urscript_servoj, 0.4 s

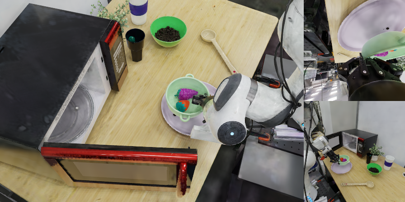R joints 56 10 -15 -148 -54 124 165, 357 106 88, 26 -69 -67, 96 22 15, 9. Camera 339 714 972, 19 -50 -84, -94 -35 0
servoj([0.9717, 0.1827, -0.2683, -2.5825, -0.9443, 2.1563, 2.8808])
rq_move(229)

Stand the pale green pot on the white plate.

servoj([1.4297, 0.2591, -0.6853, -2.6518, -0.8061, 2.2797, 2.8905])
rq_move(255)
